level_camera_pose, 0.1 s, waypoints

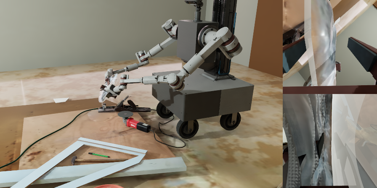R -237 627 1917, 11 11 -99, 75 65 15, 22. L -272 675 1875, -49 40 78, -75 -64 -14, 77. Camera 937, 0 34 94, 100 0 0
R441657729511511401575565515022 L432669719451540578425436486077

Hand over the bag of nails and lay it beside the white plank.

R441657729511511401575564515000 L432669719450539577426435486078
